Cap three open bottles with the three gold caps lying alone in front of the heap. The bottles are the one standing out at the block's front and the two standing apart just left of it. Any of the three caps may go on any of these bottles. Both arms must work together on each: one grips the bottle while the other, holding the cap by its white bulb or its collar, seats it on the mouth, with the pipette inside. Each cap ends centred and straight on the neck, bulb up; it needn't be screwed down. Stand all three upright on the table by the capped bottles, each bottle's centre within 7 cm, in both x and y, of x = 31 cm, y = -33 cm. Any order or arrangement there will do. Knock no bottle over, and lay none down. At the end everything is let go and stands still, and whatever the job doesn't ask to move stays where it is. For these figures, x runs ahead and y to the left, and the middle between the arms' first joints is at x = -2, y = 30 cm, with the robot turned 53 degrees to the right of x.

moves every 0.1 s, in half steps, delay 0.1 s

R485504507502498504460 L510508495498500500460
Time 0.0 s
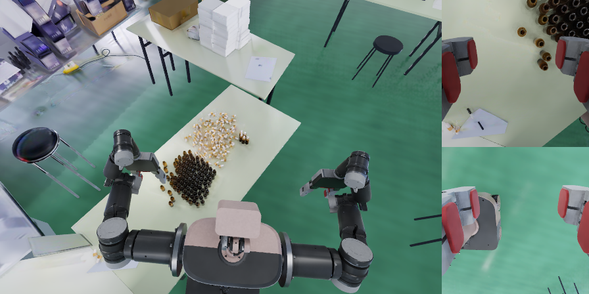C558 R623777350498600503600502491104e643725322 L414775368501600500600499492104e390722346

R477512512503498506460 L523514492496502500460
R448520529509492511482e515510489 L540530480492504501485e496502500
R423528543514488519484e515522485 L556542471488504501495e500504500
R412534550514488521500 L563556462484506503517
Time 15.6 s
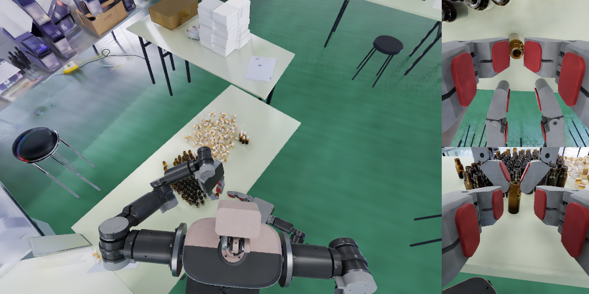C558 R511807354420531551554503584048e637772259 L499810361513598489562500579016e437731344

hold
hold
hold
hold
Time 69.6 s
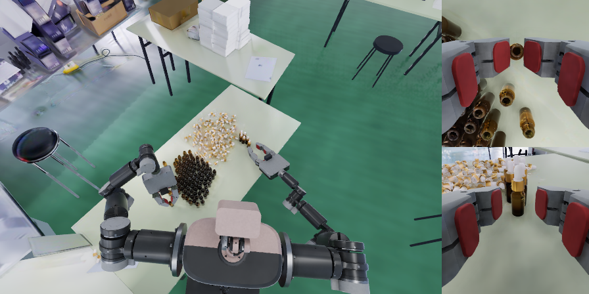C558 R556809438451531582586503550049e625768296 L433809348511596475407501462017e382734340

R483498469500494500500 L500466500
R466500439500488500500 L506438503
R452500412500484500500 L510414505500496500500
R442498395500482502500 L546430516500486498500
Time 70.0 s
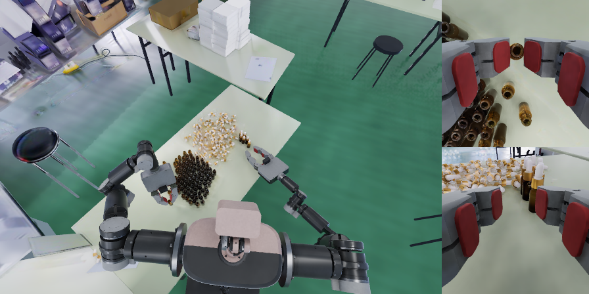C558 R548808426445531577582503557049e630769291 L434797348511596474408500461017e385729343

R440500387500482502500 L579454525502476498500
R440502387498482500500 L603476529502468500500
R436498385498480500500 L619494532500464500500
R438496387500480500500 L627498533500464500500
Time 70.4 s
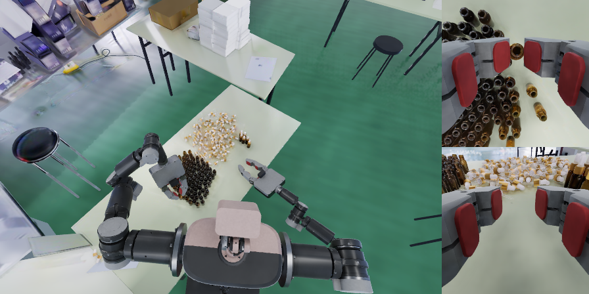C558 R535808401434531569573503568049e636770280 L455791355517596478420501440017e397724348

R440502385500480500500 L625498531500464500500e594500514
R438500385500480500500 L625498531500464500500e595500508
R438502385498482500500 L625498531500462500500
R442502393498482500500 L615514528500466500500
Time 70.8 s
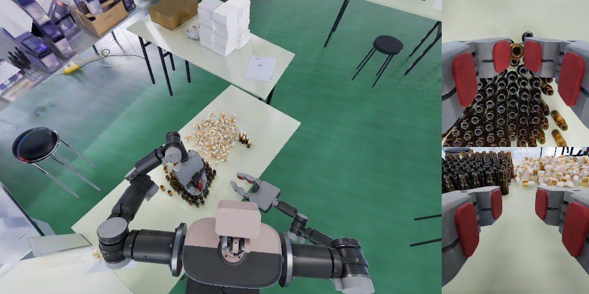C558 R521807377425531558562503578048e640770273 L482791362522596484441500419017e415723350

R447500400500482500500 L609530525500472500500
R462500431500488500500 L574556518500484500500
R476502456500494500500 L543578506e536546481
R490500481 L518566502e521544482
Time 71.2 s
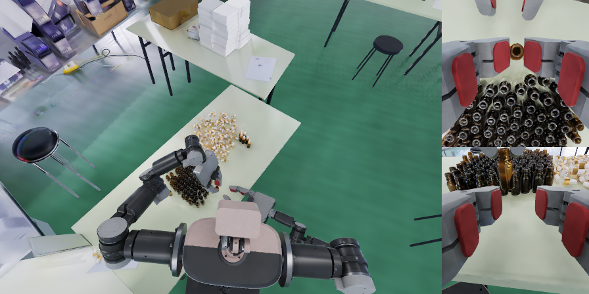C558 R513807361420531551555503584048e641770268 L499803367524596488452501412017e427724349

R498500496 L510546497
L504526498
L500512498
L500506500
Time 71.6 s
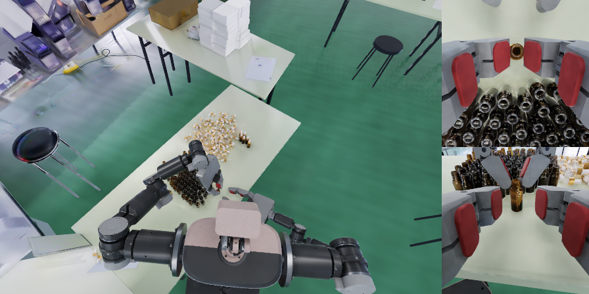C558 R512808360420531551554503584048e641770267 L500809367524596487453500412017e429729347

hold
hold
hold
hold
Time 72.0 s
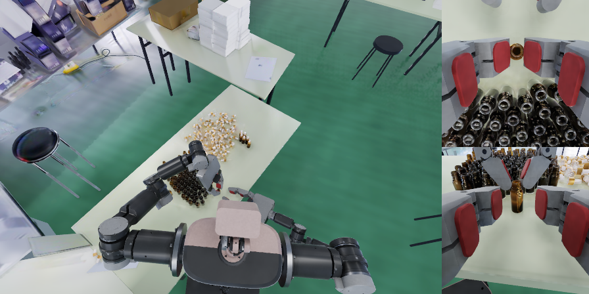C558 R512808360420531551554503584048e641770267 L500809366524596487453500412017e429730347

hold
hold
hold
hold
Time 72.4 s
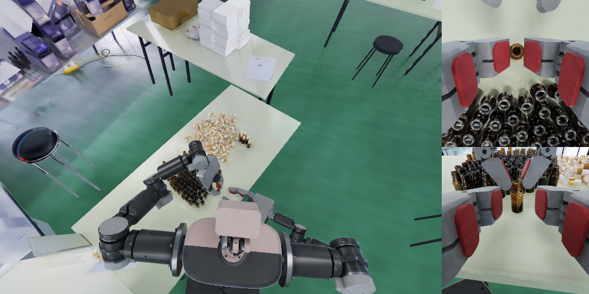C558 R512808360420531551554503584048e641770267 L500809366524596487453500412017e429730347

hold
hold
hold
hold
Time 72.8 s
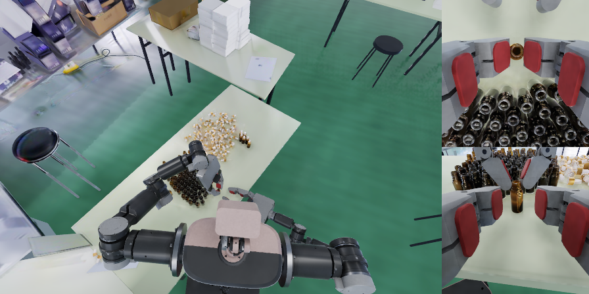C558 R512808360420531551554503584048e641770267 L500809366524596487453500412017e429730347

hold
hold
hold
hold
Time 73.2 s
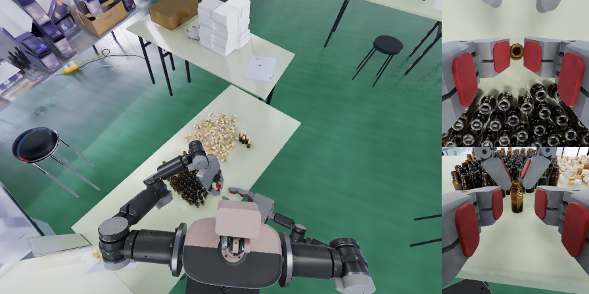C558 R512808360420531551554503584048e641770267 L500809366524596487453500412017e429730347

hold
hold
hold
hold
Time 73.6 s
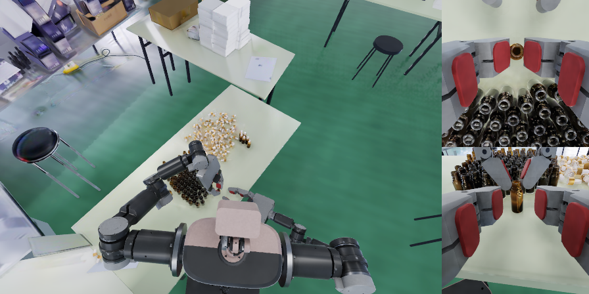C558 R512808360420531551554503584048e641770267 L500809366524596487453500412017e429730347

hold
hold
hold
hold
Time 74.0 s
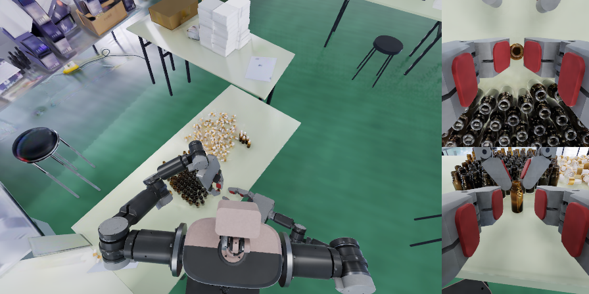C558 R512808360420531551554503584049e641770267 L500809366524596487453500412017e429730347

hold
hold
hold
hold
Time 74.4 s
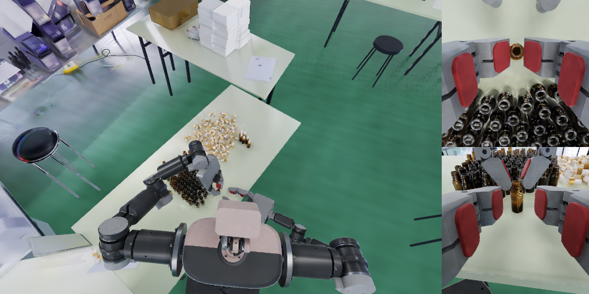C558 R512808360420531551554503584049e641770267 L500809366524596487453500412017e429730347

hold
hold
hold
hold
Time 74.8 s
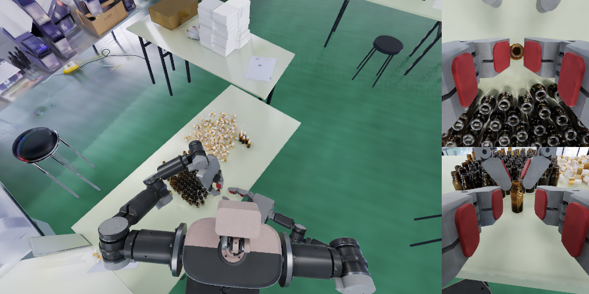C558 R512808360420531551554503584049e641770267 L500809366524596487453500412017e429730347

hold
hold
hold
hold
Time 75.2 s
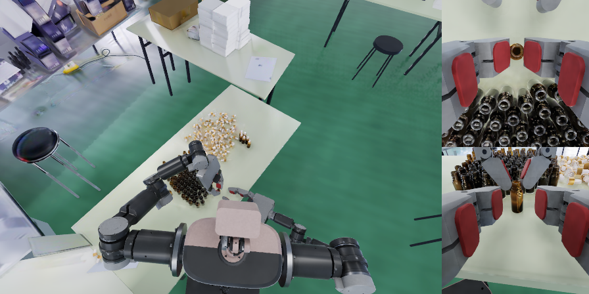C558 R512808360420531551554503584049e641770267 L500809366524596487453500412017e429730347

hold
L500500500500498500532
L500502500500498500532
L500502500500500500509
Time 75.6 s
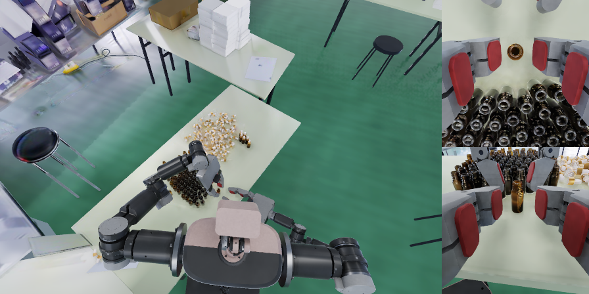C558 R512808360420531551554503584049e641770267 L500810366524596487453500412049e429730347

hold
L500482500
L500468500500500500506
L501460512502490500500
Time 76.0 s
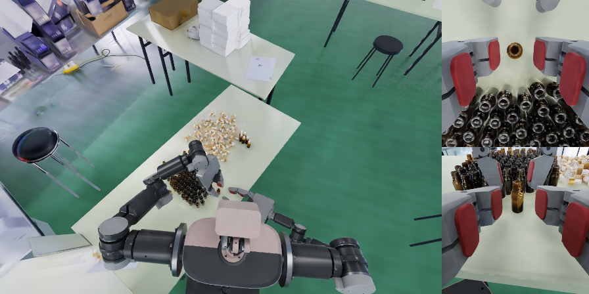C558 R512808360420531551554503584049e640770267 L500807367524596487453500412049e429729347

L498456522502482498500
R487510507 L496472545502468496500
R475518514 L494490563502454496505
R471518517 L490494571504446496500
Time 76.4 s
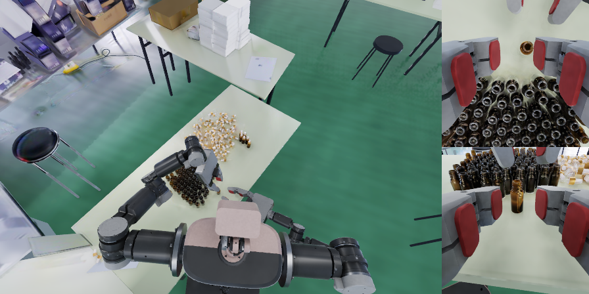C558 R510810362420532551554503584049e638772268 L499800375528596495475502403047e428727348

R470520519 L491494577504442496500e493518495
R483510512 L491494577504442496500e501514494
R496500504 L493494577504440496500
L493494577504442496500
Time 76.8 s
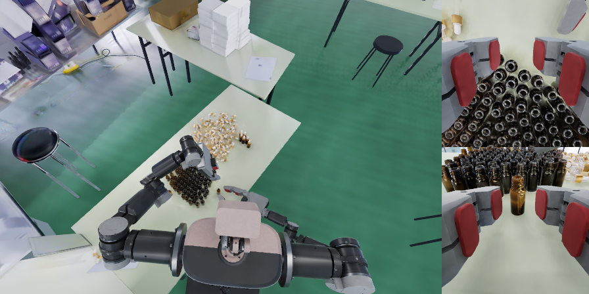C558 R506812364420531551554503584049e633773270 L497799393530595512522506403046e427730347

L493494577504442496500
L493494575504444496505
L494496569504448496500
L497510553502460498500
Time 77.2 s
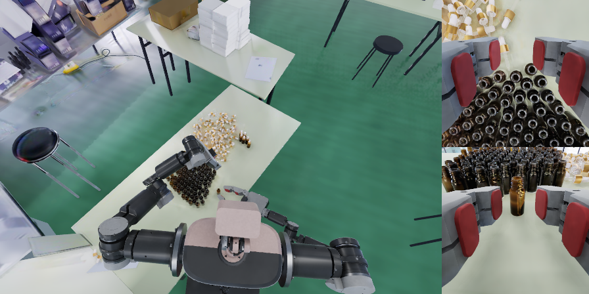C558 R506812364420531551554503584048e633773270 L496798409524593527561507421045e430730347

L499524538502472498500
L500530522502486500506
L500536504e492508501
L500522500e490504503
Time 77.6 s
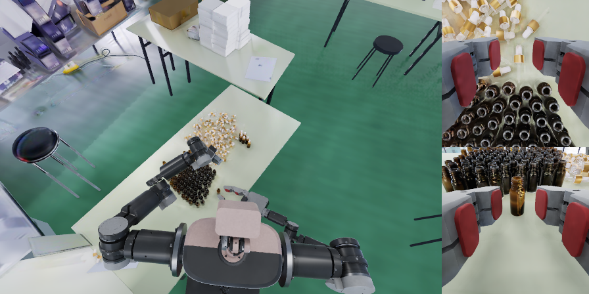C558 R506812364420531551554503584048e633773270 L496803415521593531571507430043e432730346

L498506500
L500500500500500500506
hold
hold
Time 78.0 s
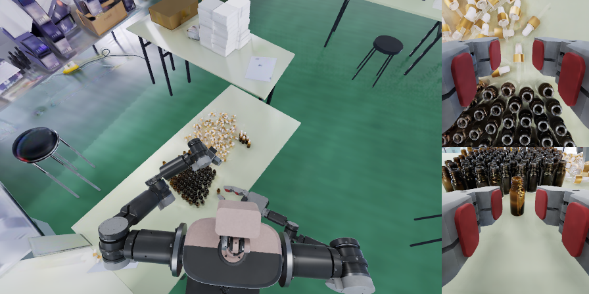C558 R506812364420531551554503584048e633773270 L496804415521593530571507430043e432730346

hold
hold
hold
hold
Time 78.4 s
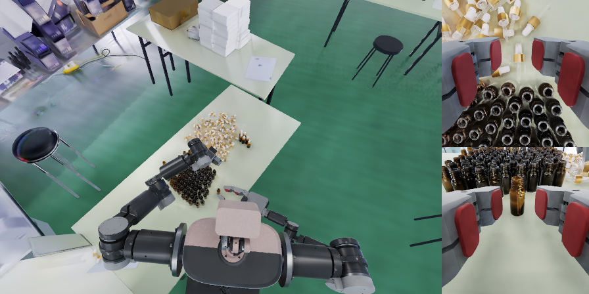C558 R506812364420531551554503584048e633773270 L496804415521593530571507430042e432730346

L500500500500500500506
hold
hold
hold
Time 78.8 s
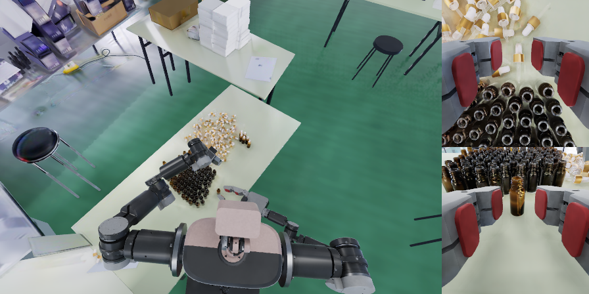C558 R506812364420531551554503584048e633773270 L496804415521593530571507430043e432730346

L500500500500500500505
hold
hold
hold
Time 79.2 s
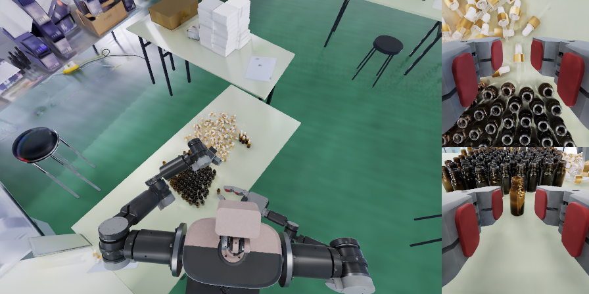C558 R506812364420531551554503584048e633773270 L496804415521593530571507430045e432730346

L500500500500500500505
hold
hold
L500500500500500500505
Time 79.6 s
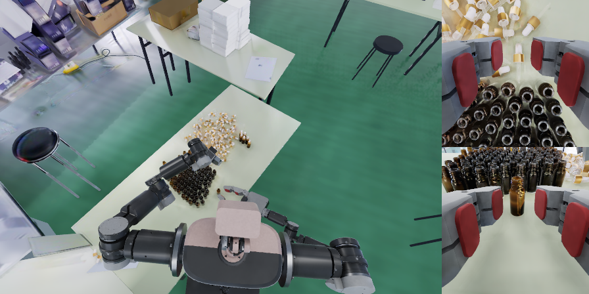C558 R506812364420531551554503584048e633773270 L496804415521593530571507430048e432730346

hold
hold
hold
L500500500500500500506
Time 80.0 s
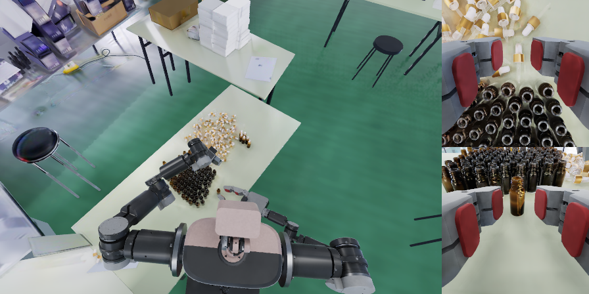C558 R506812364420531551554503584049e633773270 L496804415521593530571507430049e432730346

hold
hold
hold
hold
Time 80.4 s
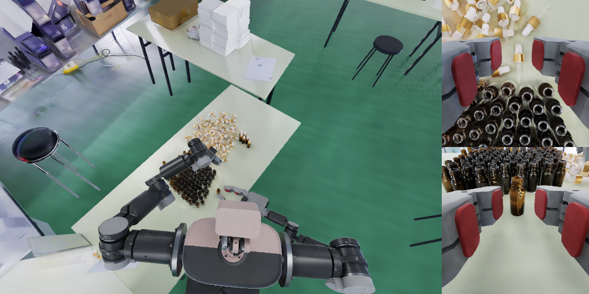C558 R506812364420531551554503584049e633773270 L496804415521593530571507430049e432730346

hold
hold
L500500500500500500505
hold
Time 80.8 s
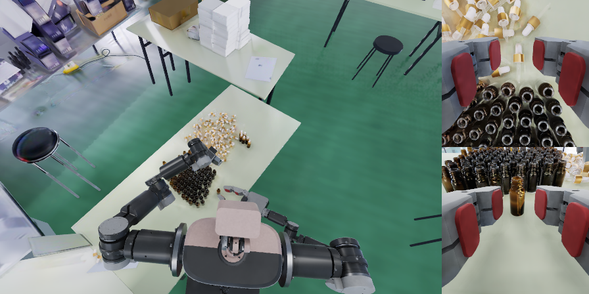C558 R506812364420531551554503584049e633773270 L496804415521593530571507430049e432730346

hold
hold
L500500500500500500506
hold
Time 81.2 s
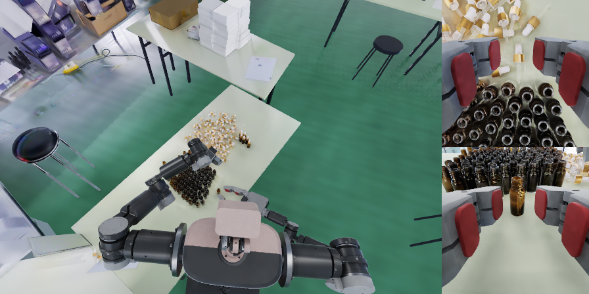C558 R506812364420531551554503584049e633773270 L496804415521593530571507430048e432730346

hold
hold
L500500500500500500505
hold
